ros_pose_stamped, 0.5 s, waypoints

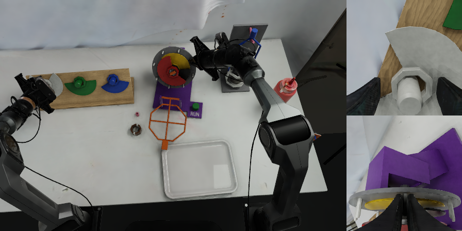R 525 -85 184, 49 51 -70, -49 -50 -71, 5. L 479 478 111, 85 1 -52, -47 -42 -78, 58. Camera -5 -8 871, 42 0 -91, -2 -100 -1
right_pose: {position: {x: 0.5253, y: -0.0851, z: 0.1842}, orientation: {x: -0.855, y: 0.346, z: -0.143, w: 0.359}}
right_gripper: {position: 0.0050}
left_pose: {position: {x: 0.4790, y: 0.4778, z: 0.1114}, orientation: {x: -0.735, y: 0.468, z: -0.410, w: 0.269}}
left_gripper: {position: 0.0575}

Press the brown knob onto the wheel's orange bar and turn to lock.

right_pose: {position: {x: 0.5242, y: -0.0829, z: 0.1852}, orientation: {x: -0.856, y: 0.345, z: -0.138, w: 0.360}}
right_gripper: {position: 0.0000}
left_pose: {position: {x: 0.4406, y: 0.4525, z: 0.1233}, orientation: {x: -0.760, y: 0.461, z: -0.381, w: 0.256}}
left_gripper: {position: 0.0578}
